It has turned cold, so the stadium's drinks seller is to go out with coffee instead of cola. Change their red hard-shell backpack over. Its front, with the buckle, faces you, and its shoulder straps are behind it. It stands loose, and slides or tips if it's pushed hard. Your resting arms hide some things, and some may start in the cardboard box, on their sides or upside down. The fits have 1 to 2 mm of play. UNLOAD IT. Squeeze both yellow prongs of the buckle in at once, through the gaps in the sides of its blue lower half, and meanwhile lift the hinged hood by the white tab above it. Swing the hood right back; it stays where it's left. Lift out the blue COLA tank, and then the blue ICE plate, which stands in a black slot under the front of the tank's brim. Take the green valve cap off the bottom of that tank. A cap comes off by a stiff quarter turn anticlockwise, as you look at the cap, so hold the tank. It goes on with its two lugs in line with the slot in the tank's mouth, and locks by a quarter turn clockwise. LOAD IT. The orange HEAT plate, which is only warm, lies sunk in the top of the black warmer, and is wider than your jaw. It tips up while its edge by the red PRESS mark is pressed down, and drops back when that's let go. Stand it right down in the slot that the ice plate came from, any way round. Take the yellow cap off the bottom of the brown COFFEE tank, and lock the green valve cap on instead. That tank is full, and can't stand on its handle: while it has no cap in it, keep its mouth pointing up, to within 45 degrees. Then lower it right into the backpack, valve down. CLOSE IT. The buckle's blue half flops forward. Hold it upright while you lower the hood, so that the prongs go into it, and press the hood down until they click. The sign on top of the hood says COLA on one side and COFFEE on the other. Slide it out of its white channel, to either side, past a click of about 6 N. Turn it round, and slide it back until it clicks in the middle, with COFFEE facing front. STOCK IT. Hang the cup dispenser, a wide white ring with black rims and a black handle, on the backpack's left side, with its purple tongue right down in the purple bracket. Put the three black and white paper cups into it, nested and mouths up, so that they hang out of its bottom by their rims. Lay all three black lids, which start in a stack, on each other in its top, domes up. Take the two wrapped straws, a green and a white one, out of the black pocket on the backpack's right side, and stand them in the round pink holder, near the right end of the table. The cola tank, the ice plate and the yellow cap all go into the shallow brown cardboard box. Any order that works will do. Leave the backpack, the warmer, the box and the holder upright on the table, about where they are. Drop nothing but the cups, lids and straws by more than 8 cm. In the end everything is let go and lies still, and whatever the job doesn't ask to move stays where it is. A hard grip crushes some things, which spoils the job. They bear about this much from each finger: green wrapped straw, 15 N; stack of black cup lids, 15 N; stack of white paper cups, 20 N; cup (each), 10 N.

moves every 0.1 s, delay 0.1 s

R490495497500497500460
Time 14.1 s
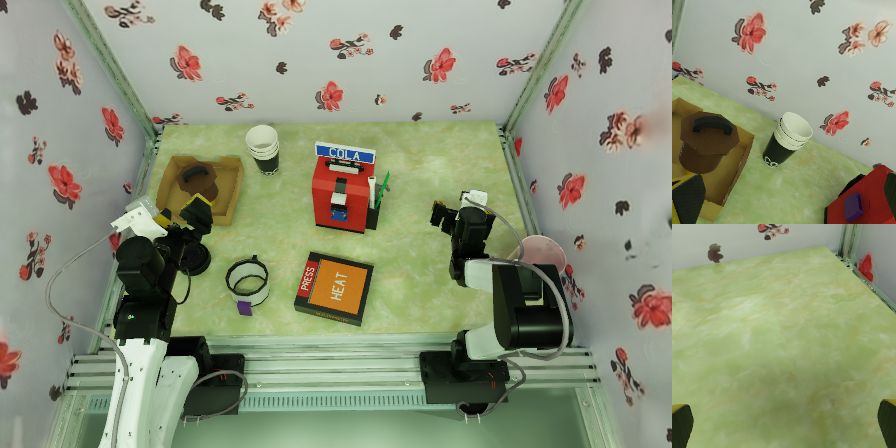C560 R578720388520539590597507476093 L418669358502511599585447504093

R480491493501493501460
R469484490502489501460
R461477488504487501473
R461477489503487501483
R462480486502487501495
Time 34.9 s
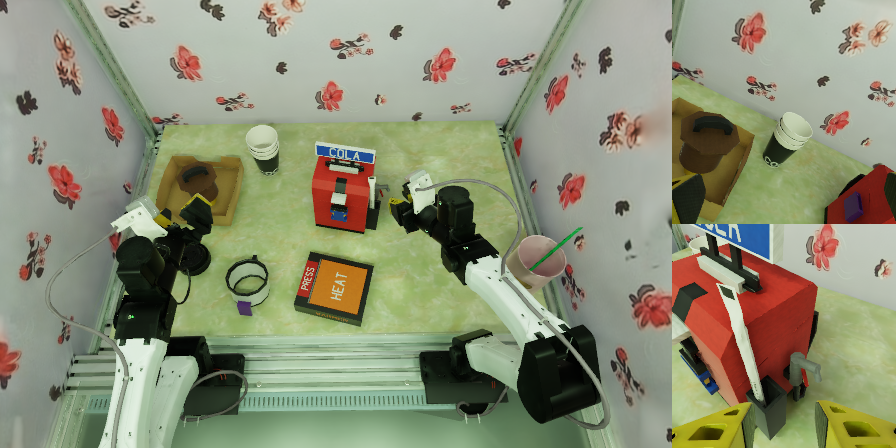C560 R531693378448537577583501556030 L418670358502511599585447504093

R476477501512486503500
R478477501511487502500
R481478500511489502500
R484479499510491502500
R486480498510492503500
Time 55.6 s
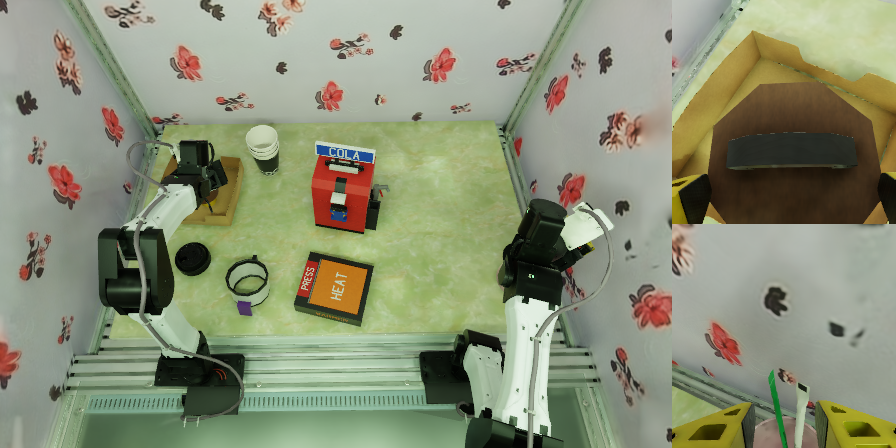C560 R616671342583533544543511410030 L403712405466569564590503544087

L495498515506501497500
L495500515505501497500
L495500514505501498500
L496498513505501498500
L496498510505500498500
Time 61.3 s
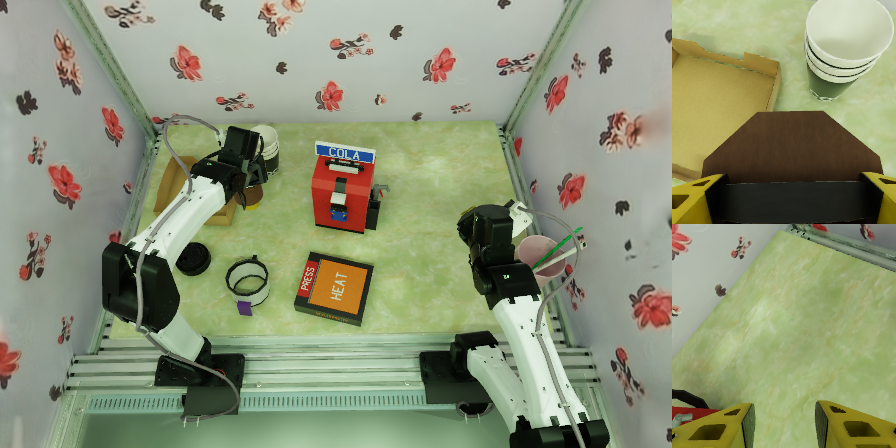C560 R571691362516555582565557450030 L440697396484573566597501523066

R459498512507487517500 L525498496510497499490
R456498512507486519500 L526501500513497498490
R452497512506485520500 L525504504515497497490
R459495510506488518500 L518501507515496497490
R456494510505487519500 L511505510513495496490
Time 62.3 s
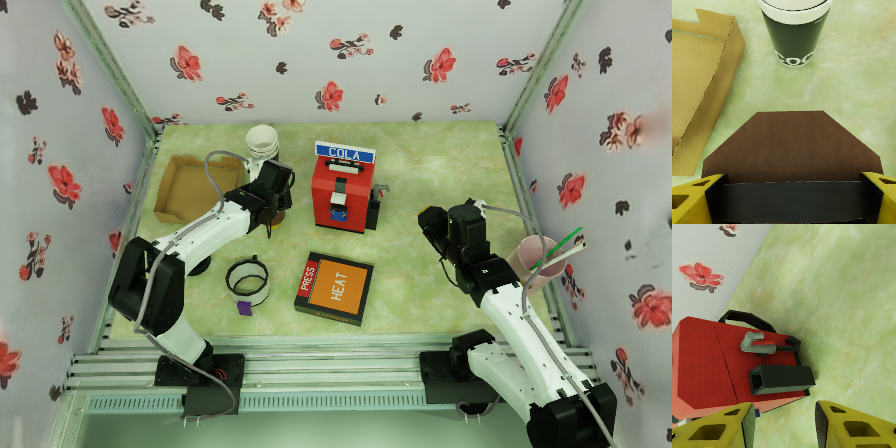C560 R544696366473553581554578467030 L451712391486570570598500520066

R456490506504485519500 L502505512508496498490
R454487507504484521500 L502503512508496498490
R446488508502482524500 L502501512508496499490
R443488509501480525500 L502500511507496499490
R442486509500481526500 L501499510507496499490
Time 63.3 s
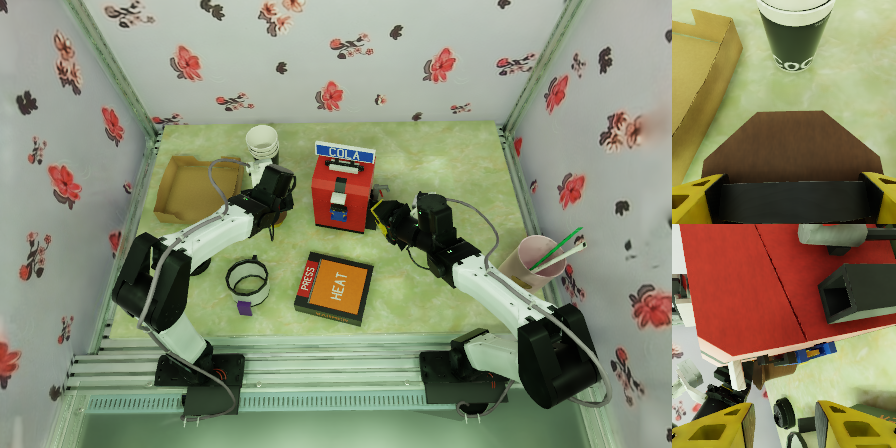C560 R516701371436542564529591469030 L451713394485566573597498522066

R473479505502494513500 L500499503
R477476506503495512500
R479474506504495511500
R479473506504495511500
R479473506504495510500
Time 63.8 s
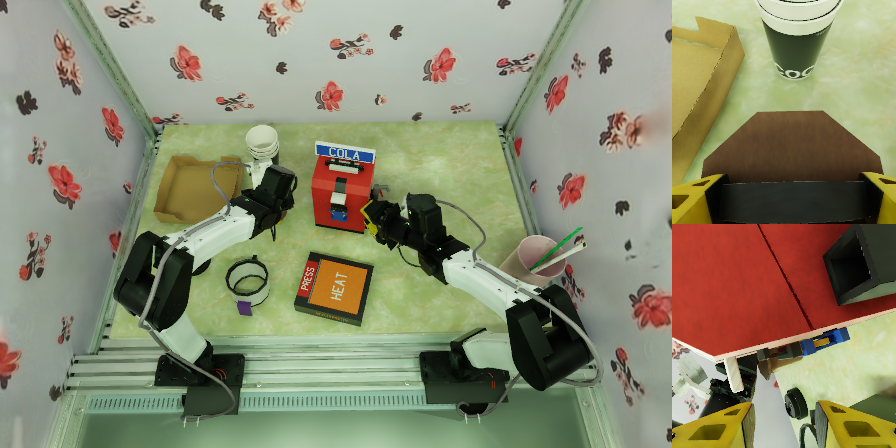C560 R511702372432541561523591465030 L451713395484565574597497523066

R479475506504496510500
R481476505504496509500
R485476504505496508500
R488476504505497508500
R489475504506497507500
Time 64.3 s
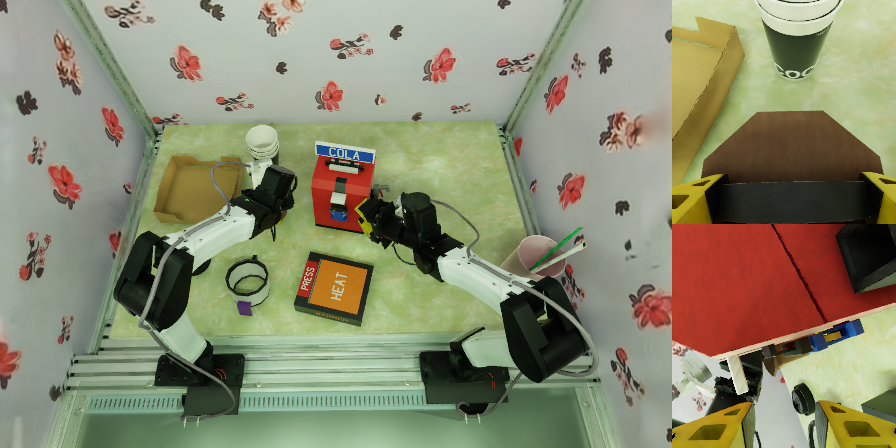C560 R508702372431540560521591464030 L451713395484565574597497523066

R489476504506496507500
R489477503505496506500
R490480503505497505500
R493487501503497504500
R497495500
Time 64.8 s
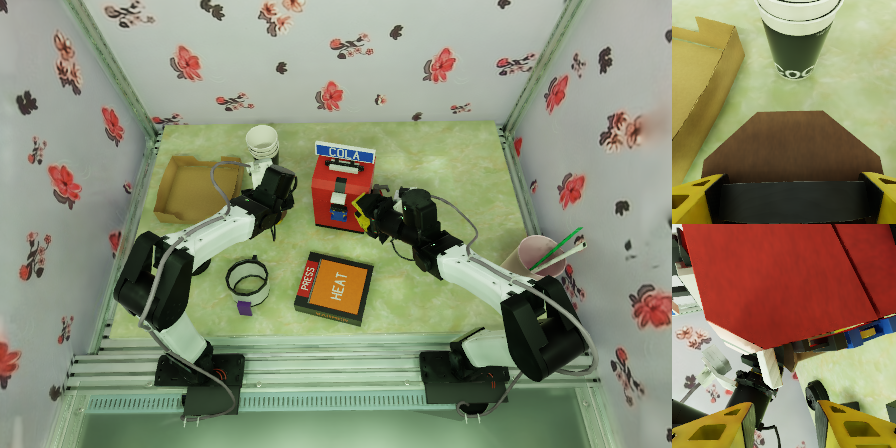C560 R506696373427533560517594470030 L451713395484565574597497523066

hold
hold
hold
hold
hold
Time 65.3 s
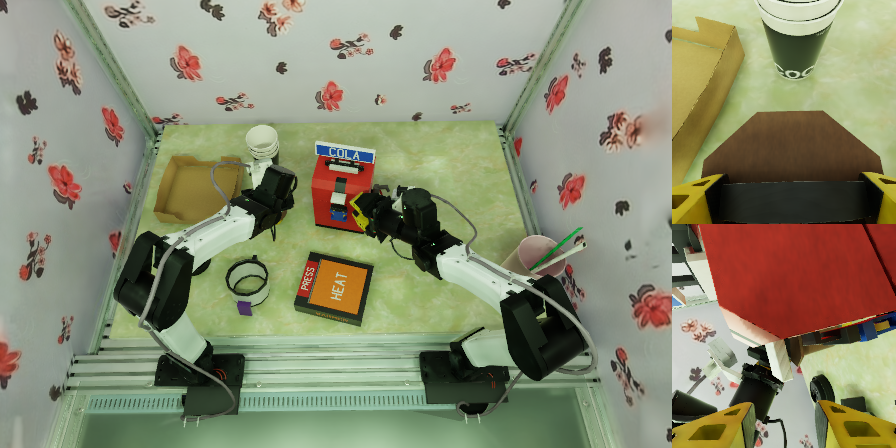C560 R505696373426532559516594470030 L451713395484565575597497523066

L501502500
L501505500
L501505500
L500504500
L500504500
L500504500
L500504500
L500504500
L500504500
L500504500
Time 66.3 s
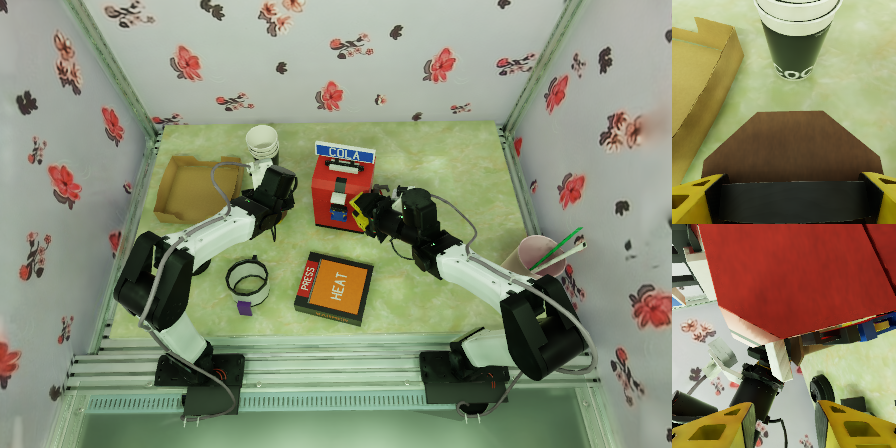C560 R505696373426532559516594470030 L451713395484564575597497523066

L500504499
L500504499
L500504499
L500504499
L500504499
L500504499
L500504499
L500504499
L500504499
L500504499
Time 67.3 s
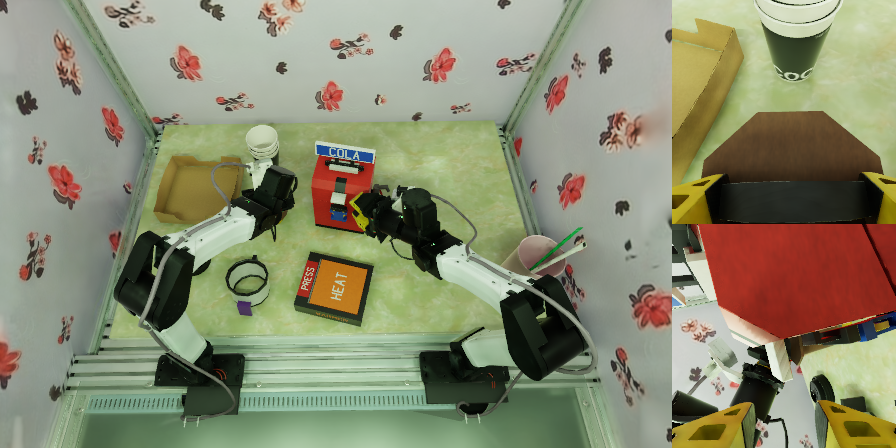C560 R505696373426532559516594470030 L451713395484564575597497523066

L500501499499500500523
L500499500500500500523
L500499500500500500520
L499499498
L499499497
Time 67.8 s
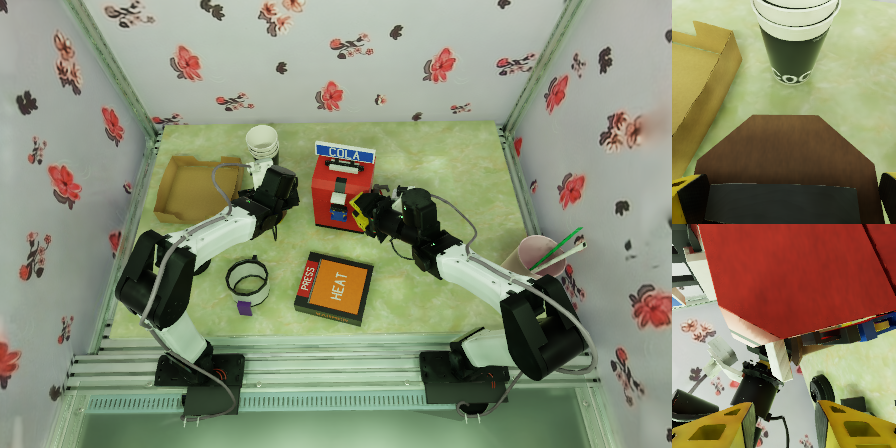C560 R505696373426532559516594470030 L451713396484563576597496524088

L498499497
L498499497
L498499497
L498499497
L498499497
L499499497
L499499497
L499499497
L499499498
L500499498
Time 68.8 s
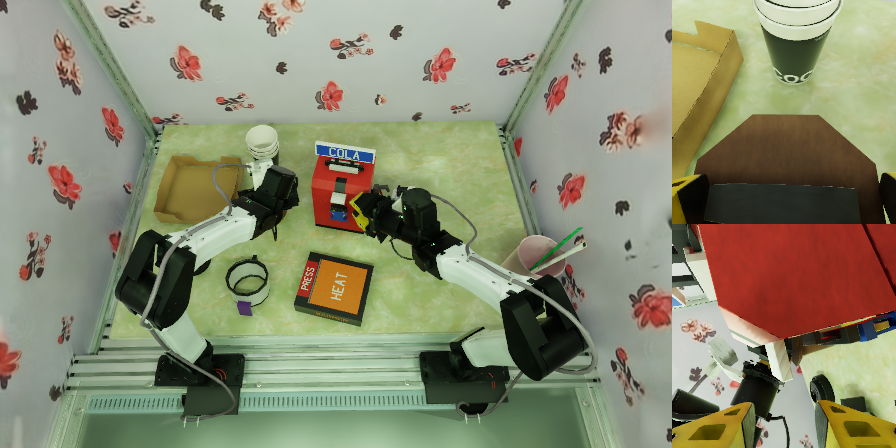C560 R505696373426532559516594470030 L451714395484563576597497524088

L500499498
L500499498
L500499498
hold
hold
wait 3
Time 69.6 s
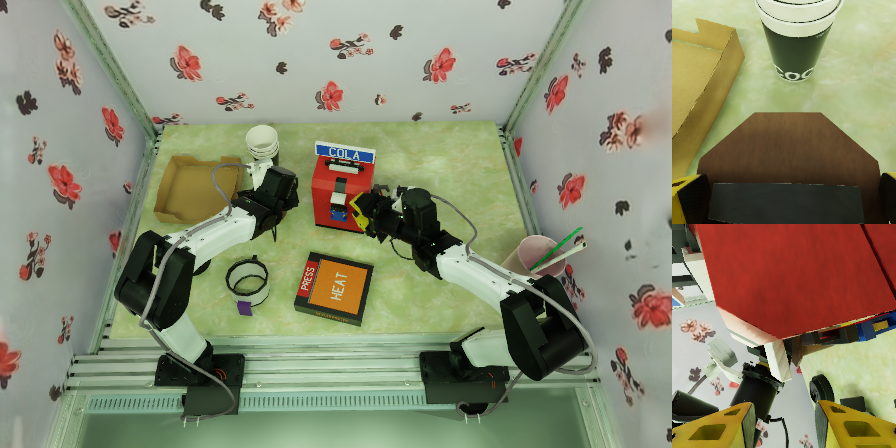C560 R505696373426532559516594469030 L451714395483564575597497524088

L501493496
L502488492
L504478484
L507468480503500498500
L511459477510502496500
L513456476516504495500
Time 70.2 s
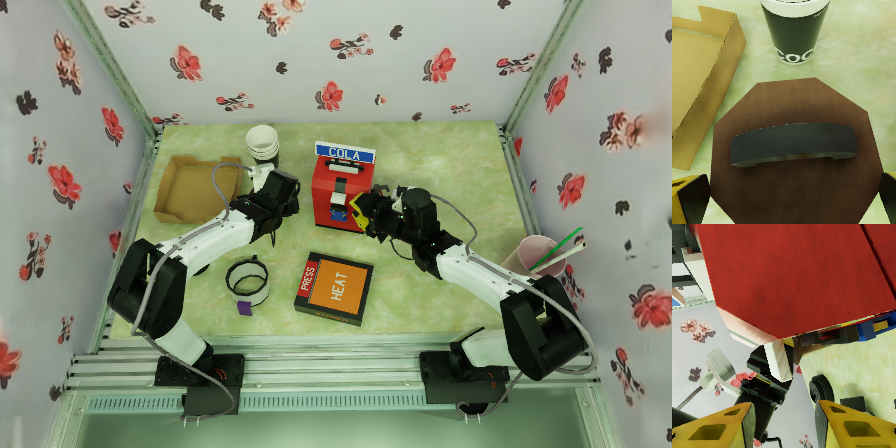C560 R505696373426532559516594469030 L453709387486567573598499519088

L507468484515502496500
L511485491518502498500
L518494498523503499500
L529500497527506499500
L536494498531508497500
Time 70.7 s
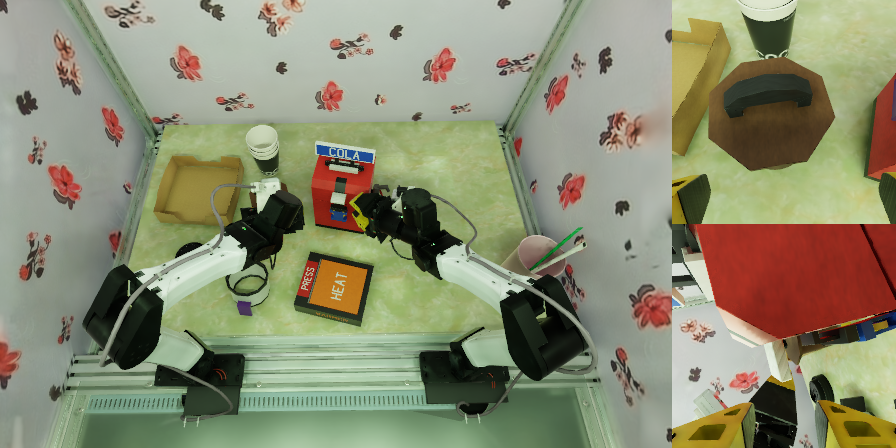C560 R505696373426532559516594469030 L459711376494558581600499508088

L530479507529504494500
L532476508529504492467
L535480505528505492467
L531488501523506494484
L533492499522506494500
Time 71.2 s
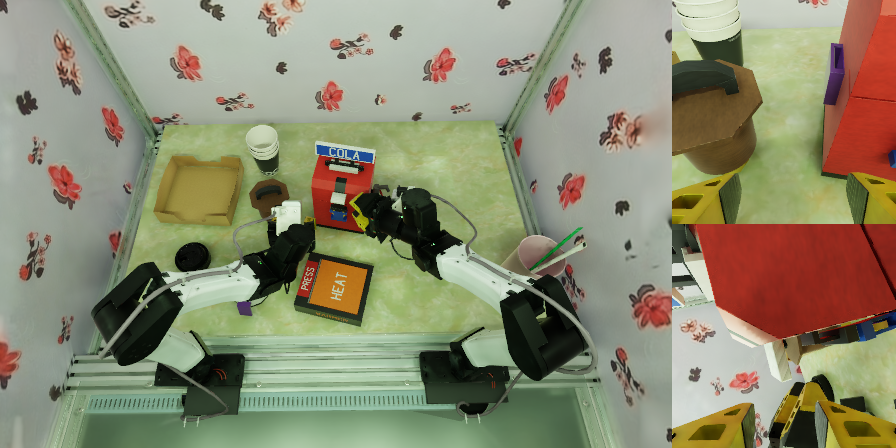C560 R505696373426532559516594469030 L473713372508539592600498493055

L535489500523505493500
L536491498523505493500
L524488500519502493500
L518484503518500493500
L515482506517498493500
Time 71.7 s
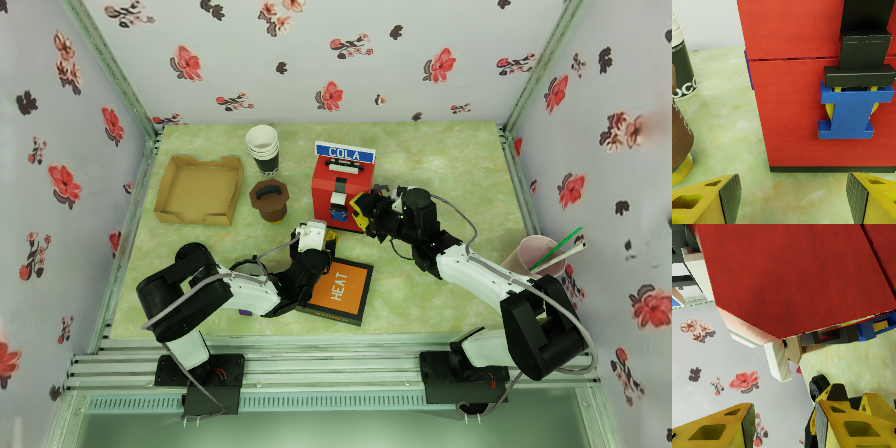C560 R505696373426532559516594469030 L485717370518524595598501482055

L516488504515498495500
L515490503514499495500
L514484505513498493500
L512481506513498492500
L512480506512498492500
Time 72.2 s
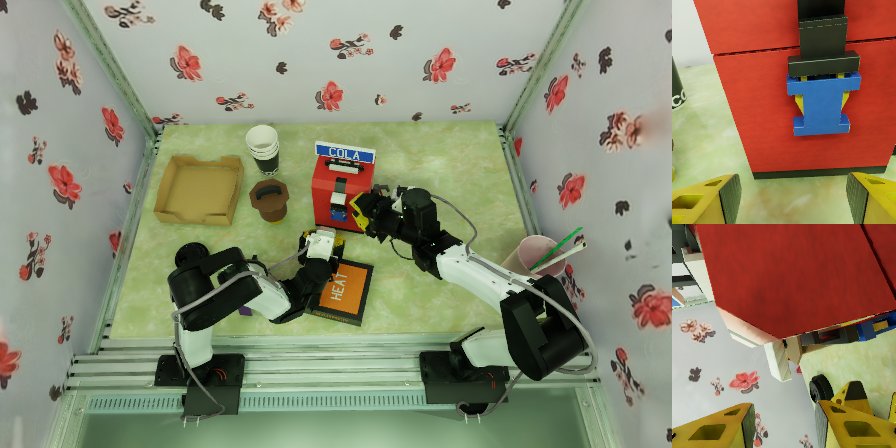C560 R505696373426532559516594469030 L490720369520518596598506479055

L511482505511498492500
L511484505510498493500
L511486504510498493500
L508485504509498493500
L505485504508497493500
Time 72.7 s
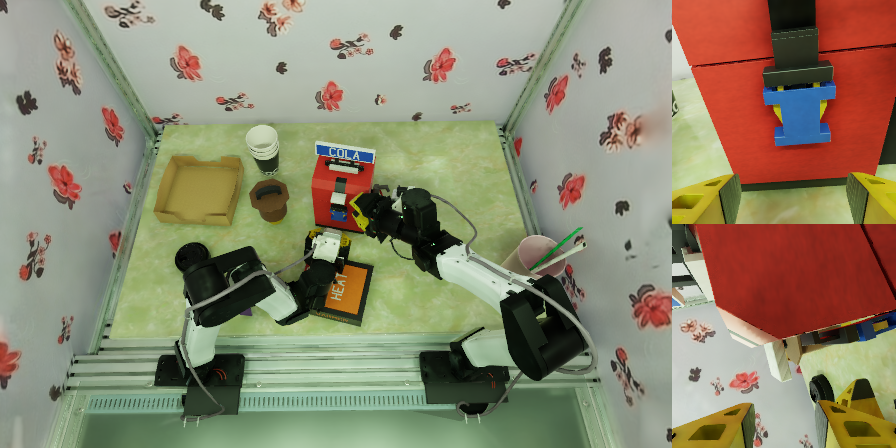C560 R505696373426532559516594469030 L493721369521514597597508478055

L502483505507497493500
L502484505507497492500
L502485504506497493500
L502486504506497492500
L501487503506498493500
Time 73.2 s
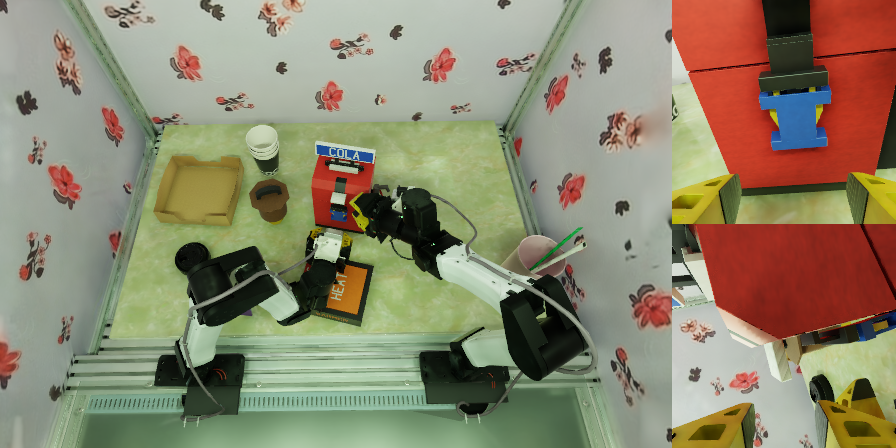C560 R505696373426532559516594469030 L493720370519511597598507480055

L501488502505499494500
L501489501504499495500
L501491501503500495500
L501494500501500497500
L501498500
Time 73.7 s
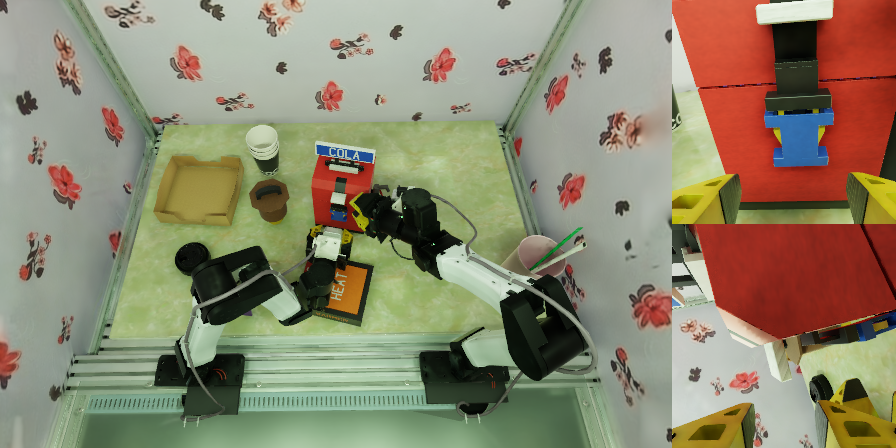C560 R505696373426532559516594469030 L493717371519506598598503481055

hold
hold
R495501504500501500500 L504503506499501498500
R489503509500502500500 L507505513499503497500
R486503512 L508507519499503497500
R486498514502503501500 L506509520499503498500
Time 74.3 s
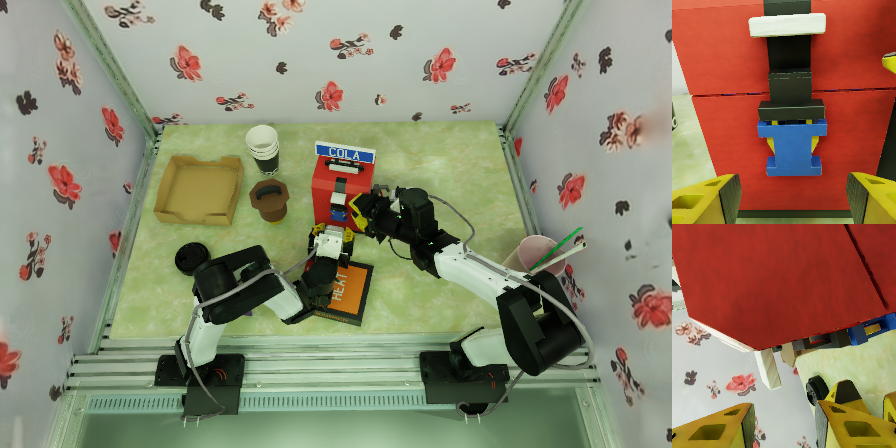C560 R503700374427536558518592466030 L496717372520506598598502480055

R488492514504503502500 L504507520499503497500
R490488514505503503500 L503504517499503497500
R492487513506503503500 L504503514499503498500
R492487514506503503500 L503503513499502498500
R493488514506503503500 L502505513
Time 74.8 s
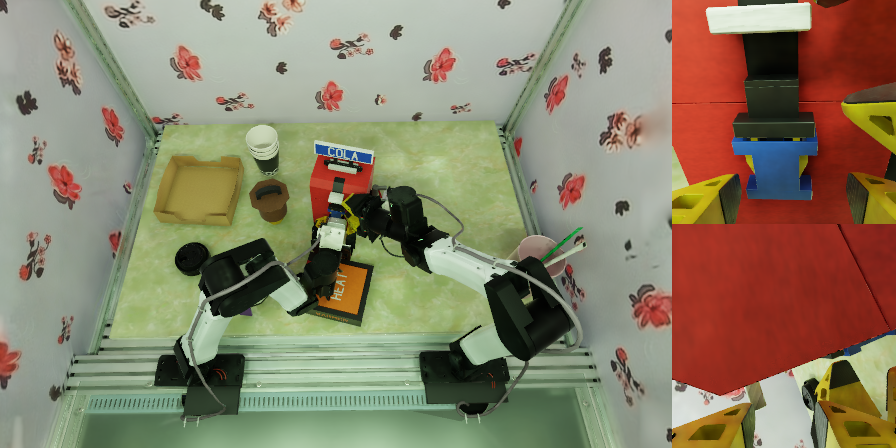C560 R500701376427536558518592465030 L497717378520504598598500480055

R493490514505503502500 L501507513
R493491511505502502500 L500508513
R494492508504502502500 L500508510497502500500
R496492506504502502500 L500508507497502501500
R497492505504502502500 L499508507497502501500
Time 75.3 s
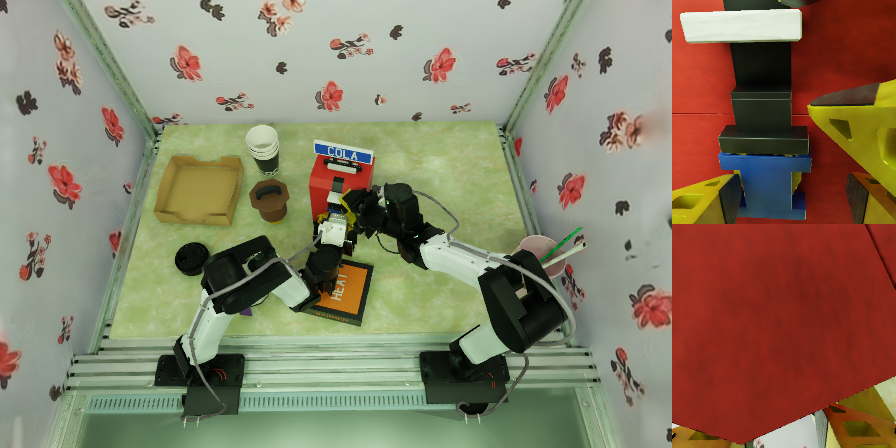C560 R499701378427535559517592466030 L498717380520504598598499480055

R497492505504501502500 L499507507
R497492505504501502500 L499507507
R497492505504501502500 L499507507
R498492504503501501500 L499506506
R498492503503501501500 L500504503
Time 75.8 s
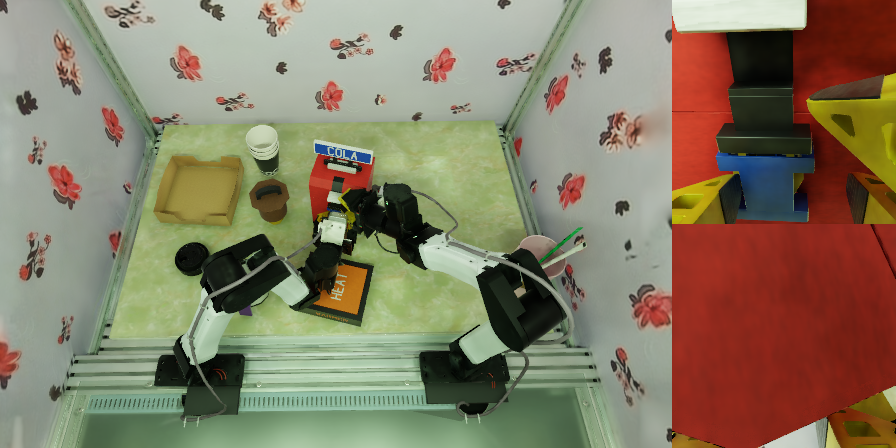C560 R498700379428534560517593467030 L498718381521505598598499479055

R499493502 L500504502
R499496501 L500504502
L500504501
L500504500
L500504500
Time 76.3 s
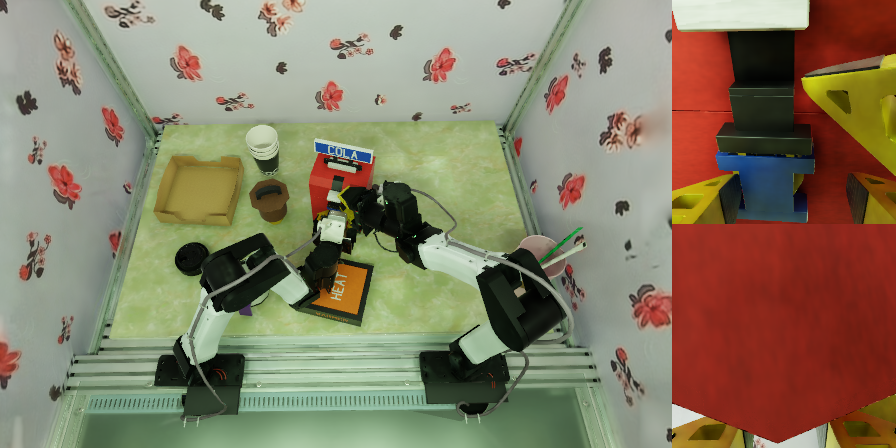C560 R498699380428533561516594469030 L498718382522506597598499478055

L500504499
L500503499500500501465
L500503500500500501465
L502503498500501501482
L504502496500502500495
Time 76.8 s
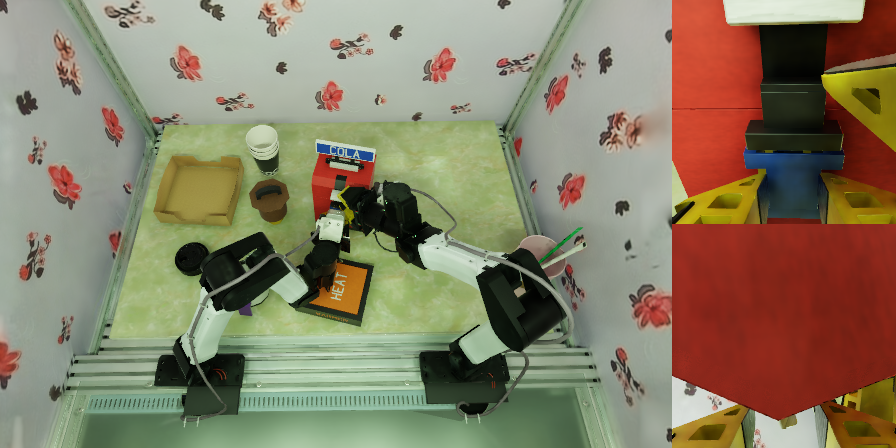C560 R498699380428532561516594469030 L497718383520506598598499480026

L504502496500502501495
L504502496500502501495
L504502496500502501505
L505502496
L504502496
L504502496
L504503496
L504502496
L504502496
L504502496
R501496501496500501500 L504502496
R501492501493500501500 L504502496
R502487502488499502500 L504502496
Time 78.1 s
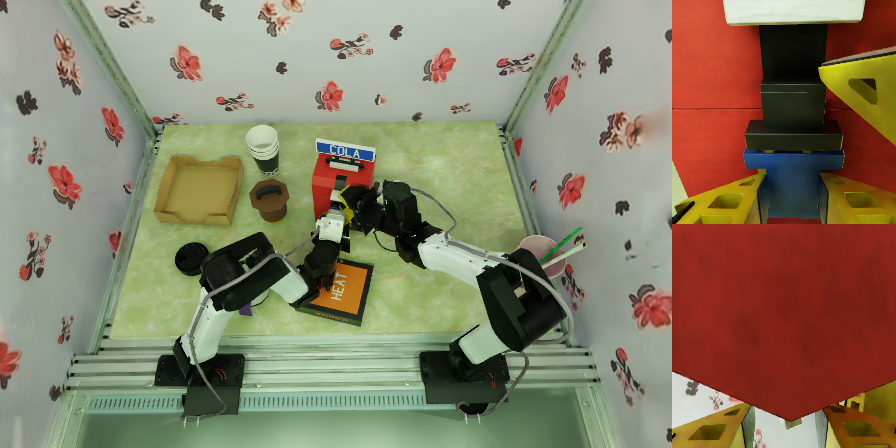C560 R497697381428533561515593467030 L497718383520506598598499480026

R503487500482499503500 L504502496
R503479501480498505500 L504502496
R503472503480498507500 L504502496
R503466506481498508500 L504502496
R501461509483498510500 L503503497
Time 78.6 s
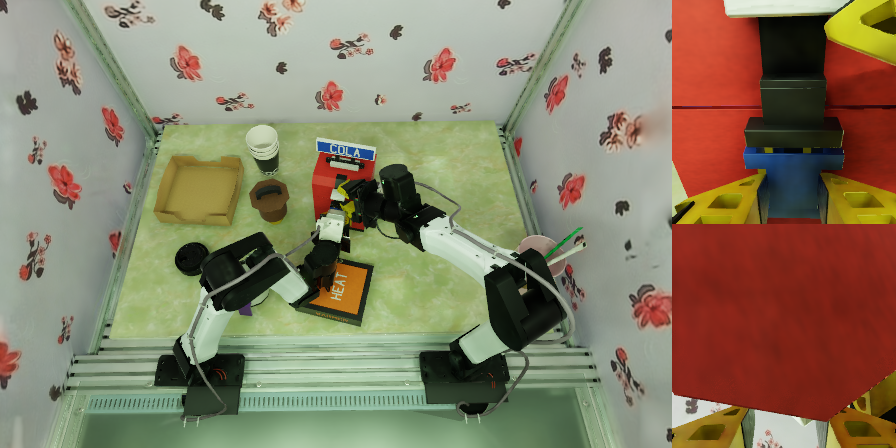C560 R498696381429551549515578440030 L497718383520506598598499480026

R501456512484499511500 L501503497
R501450515487499512500 L501504497
R499450514495499512500 L501504497
R499451513503499512500 L501504497
R498452513509499512500 L500505497
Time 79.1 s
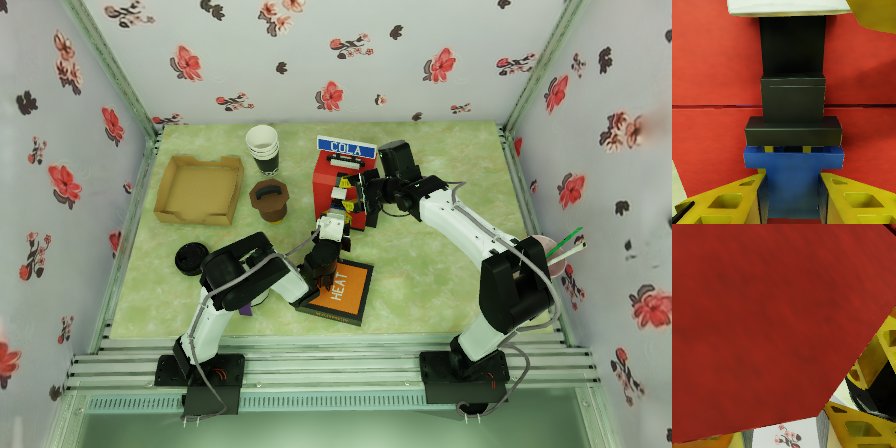C560 R499695382429561536513561422031 L497718383521505598598499479026

R497454514511499511500 L500505497
R497457514512499510500 L500505496
R497459514513499510500 L500505496
R497467510511499508500 L500502497
R500493497502499503500 L500502497
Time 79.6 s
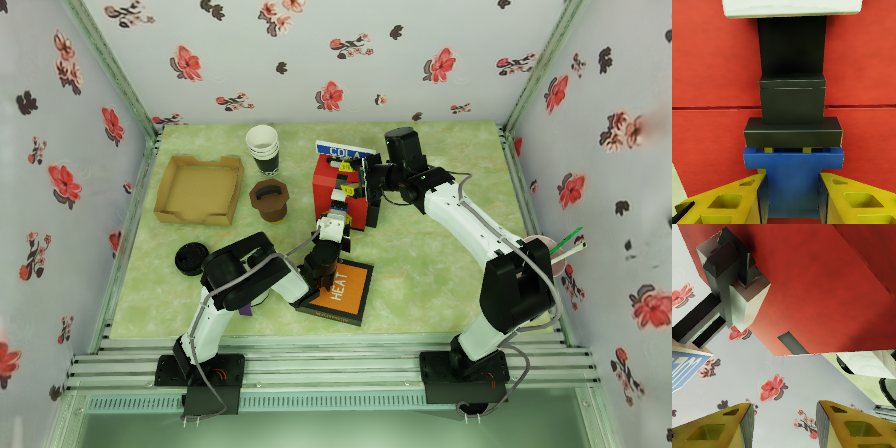C560 R499680388423547544506573432031 L497718383521505598598499479026

R500512492495499499500 L500502497
R501519493493499497500 L500502497
R502519493494500497500 L500502497
R502519494494500497500 L500502497
R502518494494500497500 L500502497
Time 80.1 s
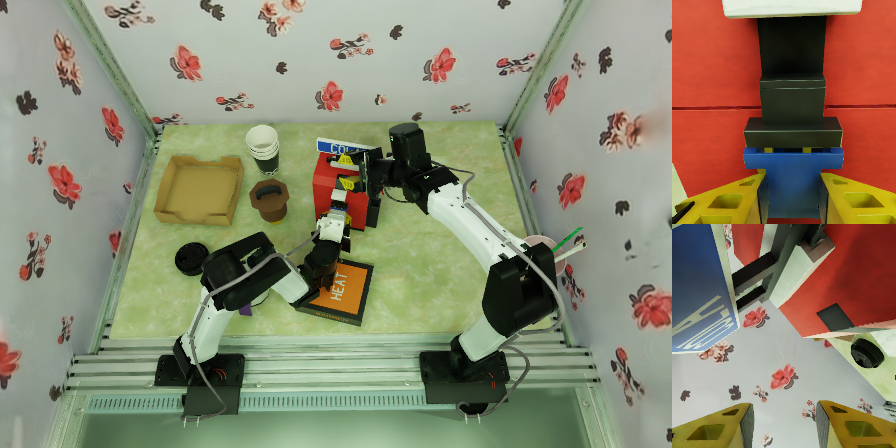C560 R498680387422546543505573431031 L497718383521505598598499479026

R501511496496500497500 L500502497
R501507497497500498500 L500502497
R501505499 L500502497
R501504500 L500502497
R500502501 L500502497
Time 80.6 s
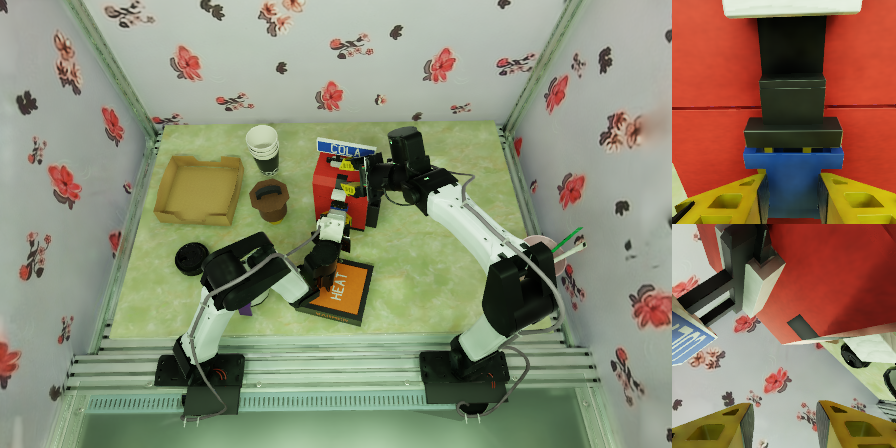C560 R499682385423549541507570429031 L497718383521505598598499479026

R500502501 L500502497
R500501501 L500502497
L500502497
L500502497
R500501502 L500502497
L500502497
R500501502 L500502497
L500502498499500500530
L500502497499500500530
L497501499499498500517
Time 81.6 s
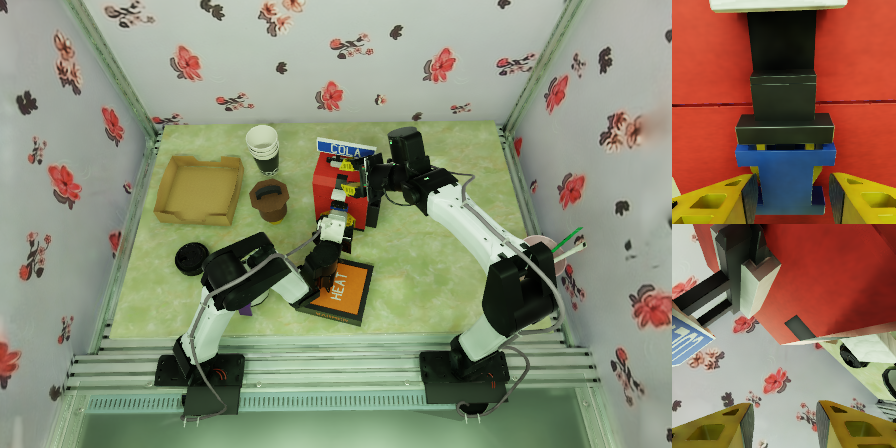C560 R499683385423549541507570428031 L499720382524508597597500476055

L493495502501496498500
L493491504502496497500
L494491503502497497500
L495491503502497498500
L495491503502497498500
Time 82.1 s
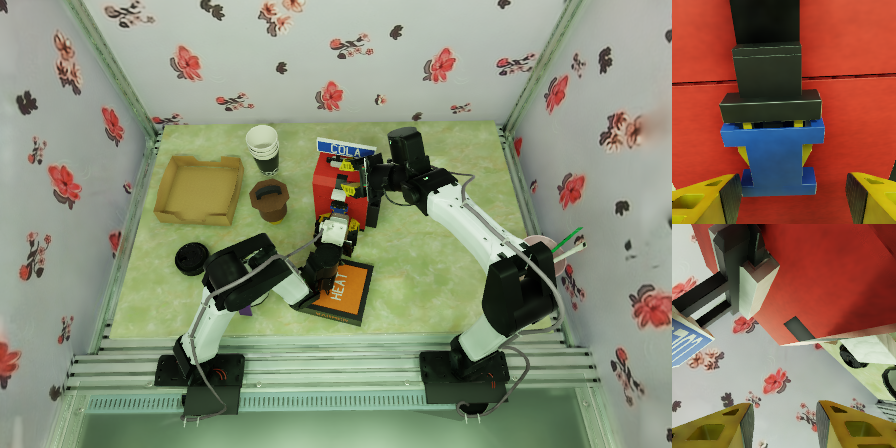C560 R499683385423550541507569428031 L499721381524509597597501476055

L496491503502497498500
L497491502502498498500
L498491502502499498500
L500492501502499498500
L501492501502500498500
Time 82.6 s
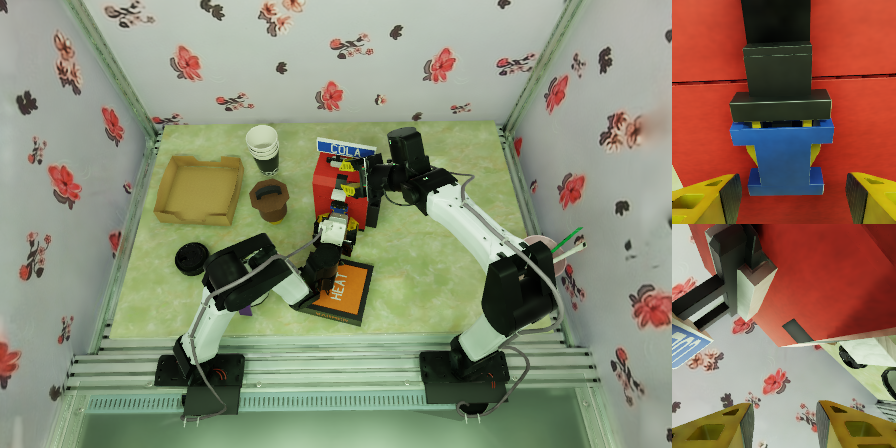C560 R499683386423550541507569428031 L498721382522508597598501478055

L501492501
L501494501
L501494500
L501495500
L501496500
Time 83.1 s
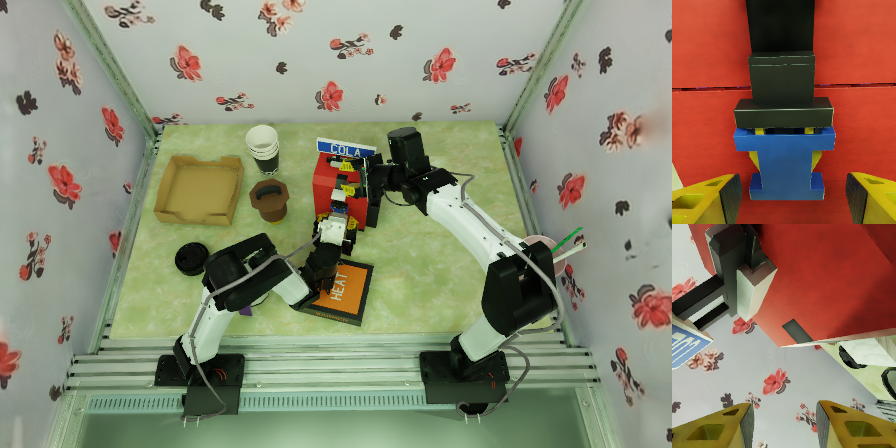C560 R499683386423550541507569428031 L498720382522507597598499478055

L501497500
L501498500
hold
hold
hold
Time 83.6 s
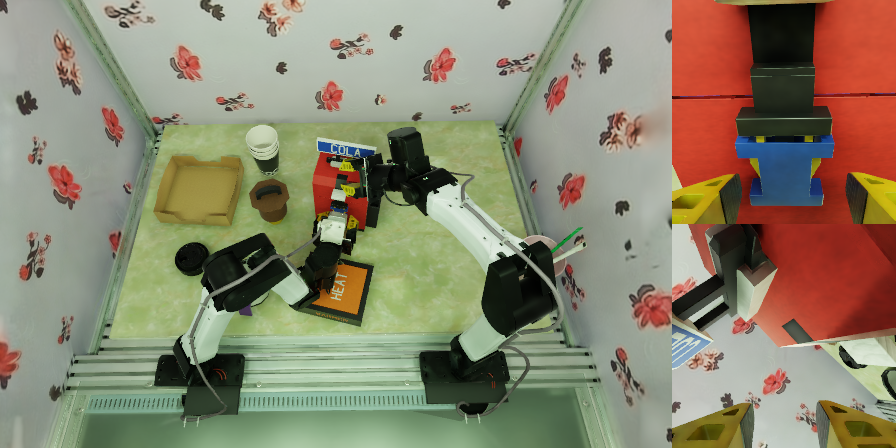C560 R499683386423550541507569428031 L498719382522506597598499478055

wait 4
R506496497
R511493494
R517495488505500499500
R522496482510500498500
R518504479517499496500
R510509483523499495500
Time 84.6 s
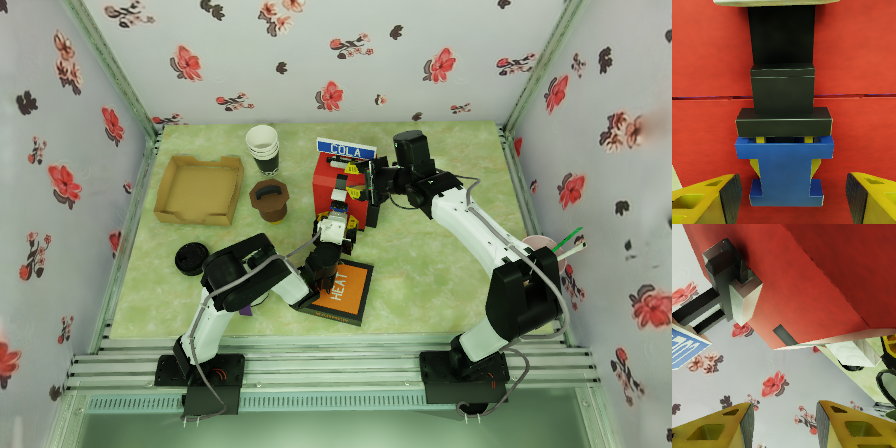C560 R503685382424550542508571430031 L498719382522506597598499478055

R504512491527499495500
R501512495529500495500
R499500497525499497500
R499493499525500498500 L500501502
R500488500525500499500 L500501504
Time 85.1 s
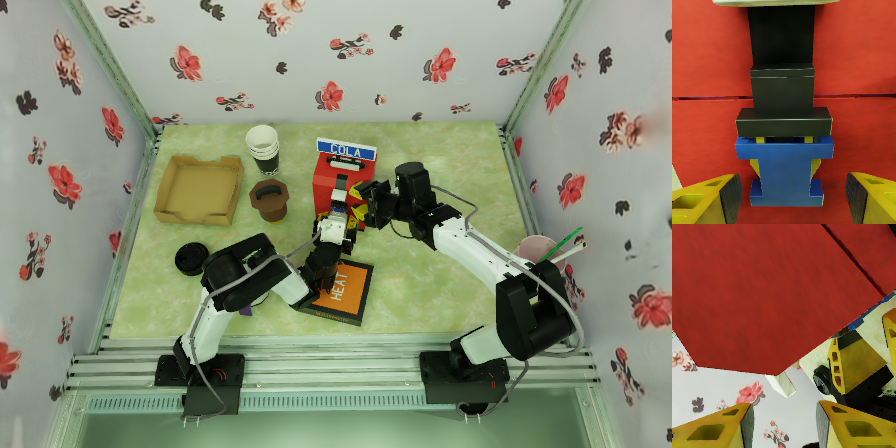C560 R505696379428546552514583446031 L498719382522506597598499478055

R501493497523500499500 L500501505
R501494497520500499500 L499500506
R499491499518500499500 L500500507
R497489501516500500500 L500500507
R496491501515499500500 L501500508
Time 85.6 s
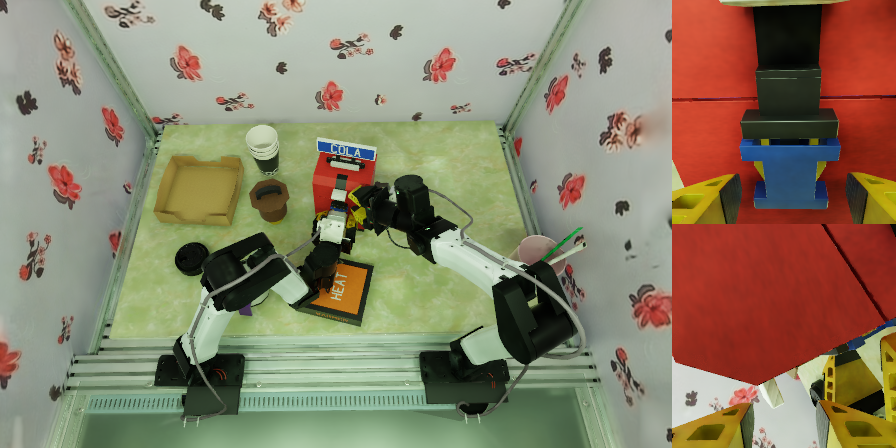C560 R504697378429540558515589458031 L497719383522506597598499478055

R497496501513499500500 L502500508501501501500
R498500500510500499500 L502500508
R498502499508500499500 L502501506
R499503498506500498500 L503501505
R500504498505500498500 L503502504
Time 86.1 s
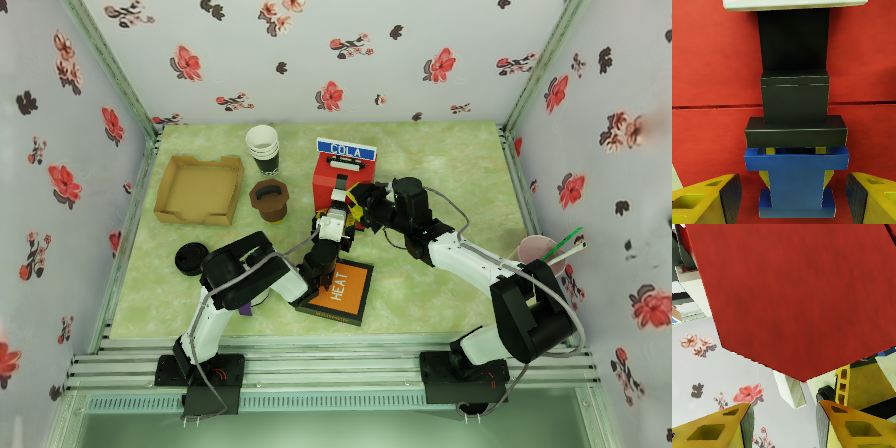C560 R503696379428534561515593465031 L497719384522506597598501478055

R501504498504500498500 L503502504
R501504497504499499500 L502502504
R501504498503499499500 L501505502
L500506501
L500507500
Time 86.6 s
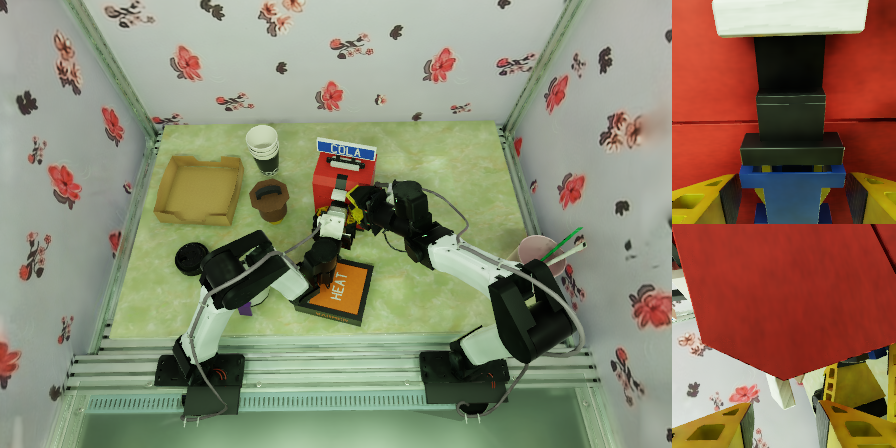C560 R503697379429533561516593468031 L498718385522505597597500478055

L500507500
L500506500
L500503500
hold
hold
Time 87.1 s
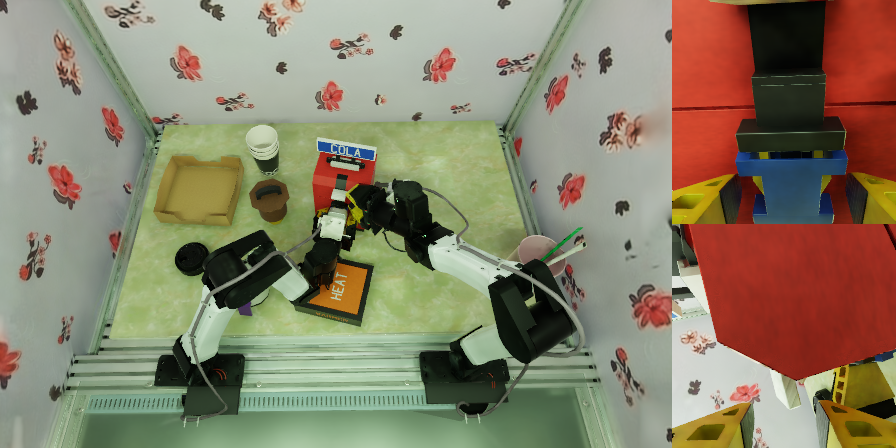C560 R503697379428533562516594469031 L498719385522506597597501477055

hold
R496503501499501501500
R492504502
R490504503
R493502503
R495498506500503502500 L500500500500500500465
R494495508500503503500 L500500500500500500465
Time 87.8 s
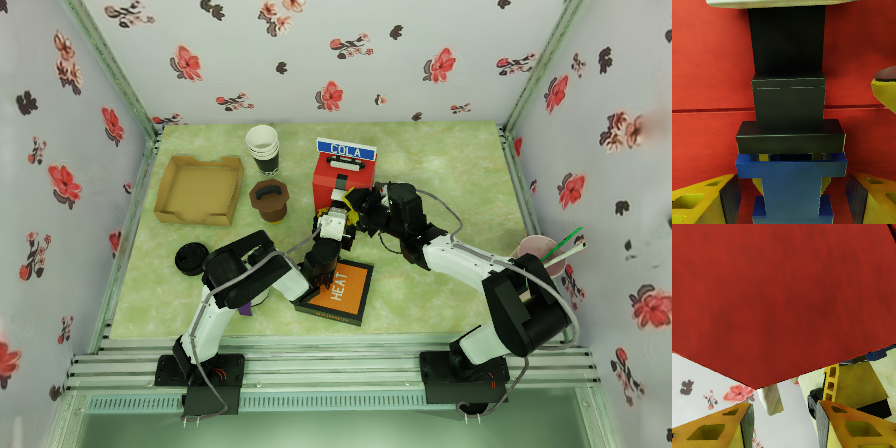C560 R500700379429534561518593469031 L498719385522506597597500478032

R493496509500502503500 L500500500500500500483
R492495510500502503500 L500500500500500500495
R493492510500502503500 L500500500500500500495
R494491508500502503500 L500500500500500500495
R496491507499502503500 L500500500500500500505
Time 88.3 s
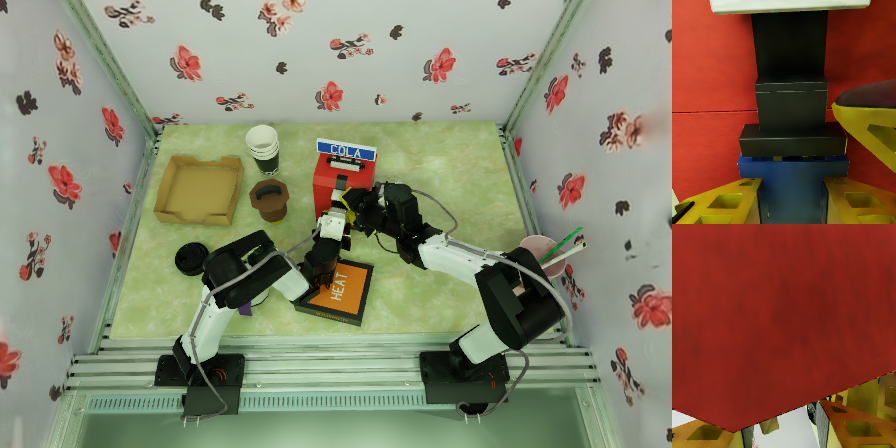C560 R499701380429534561518593469031 L497719385522506597597500478026

R497491506499502503500
R497491506499502503500
R497491506499502503500
R497491504
R498494502
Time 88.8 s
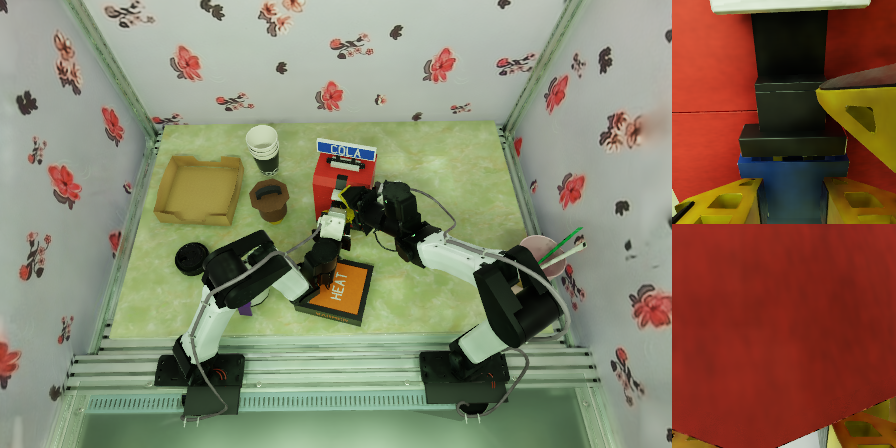C560 R498699382429532562515594469031 L497719385522506597597500478026

R500498501
hold
hold
R502497501496499499500
R503494502493498499500
